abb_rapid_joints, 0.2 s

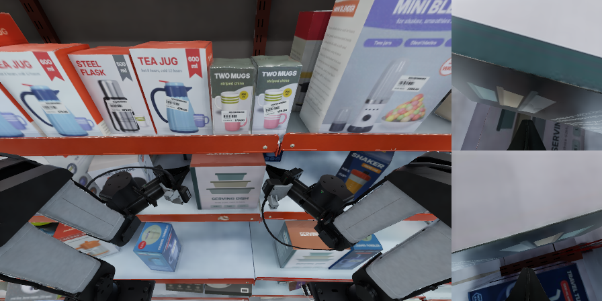R joints 27 91 9 85 -11 -73, 302 -120 493, 78 62 5, 13 -25 96, 0. L joints -15 88 7 84 30 72, 295 143 497, 70 -71 6, -15 -23 -96, 0. Camera -76 12 883, 77 1 -64, 1 -100 -1
T_ROB_R: MoveAbsJ [27.0,90.9,8.8,85.2,-11.4,-73.4], vmax, fine, tool0;
T_ROB_R: g_MoveTo 0.0;
T_ROB_L: MoveAbsJ [-15.2,87.5,7.4,84.0,30.0,72.4], vmax, fine, tool0;
T_ROB_L: g_MoveTo 0.0;

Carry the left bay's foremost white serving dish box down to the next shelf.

T_ROB_R: MoveAbsJ [28.4,89.3,11.4,80.2,-9.4,-71.8], vmax, fine, tool0;
T_ROB_L: MoveAbsJ [-17.1,85.9,8.9,79.6,26.4,70.7], vmax, fine, tool0;
